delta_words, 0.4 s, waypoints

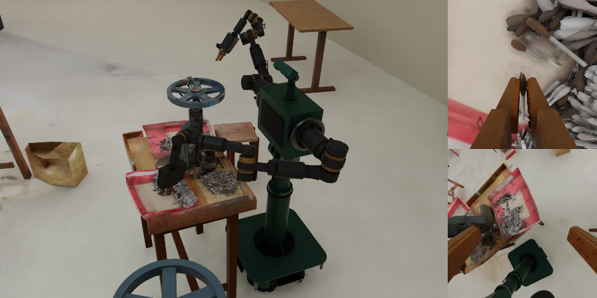R -26 817 2081, -55 81 -19, 21 36 91, 72. L -254 1187 1381, -21 98 -7, 60 18 78, 5. Camera 1243, 0 56 83, 100 0 0

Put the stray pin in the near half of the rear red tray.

R right 0 tipaway 0 L down 8 near 1 ccw 1 close 5
